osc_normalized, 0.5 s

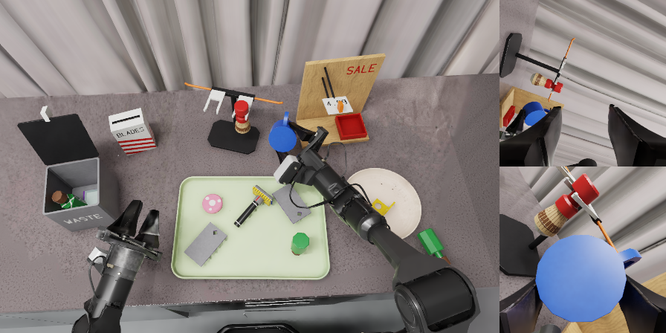R 461 -96 134, 85 51 -13, 41 -48 77, 66. L 258 201 207, 96 -29 4, 7 38 92, 44. Camera 17 -8 848, 46 0 -89, -3 -100 -2

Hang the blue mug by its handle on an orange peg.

[0.191, -0.119, -0.016, -0.068, -0.213, -0.016, -0.11, 0.000, 0.000, 0.000, 0.000, 0.000, 0.000, 0.10]
